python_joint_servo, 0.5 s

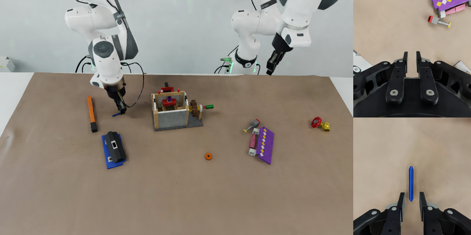R joints 11 -5 9 -149 3 143 80, 405 -254 22, -1 0 -100, -88 -47 0, 25. L joints -16 -32 5 -136 2 105 -58, 384 368 251, 0 0 -100, 76 -65 0, 17. Camera 1073 -34 853, -60 3 -80, 2 100 3
right.servo_j([0.184, -0.088, 0.160, -2.596, 0.057, 2.503, 1.402])
right.gripper.move(0.025)
left.servo_j([-0.280, -0.562, 0.091, -2.379, 0.041, 1.830, -1.018])
left.gripper.move(0.017)

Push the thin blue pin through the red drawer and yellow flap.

right.servo_j([0.184, -0.079, 0.161, -2.600, 0.053, 2.522, 1.405])
right.gripper.move(0.024)
left.servo_j([-0.280, -0.562, 0.091, -2.378, 0.041, 1.826, -1.018])
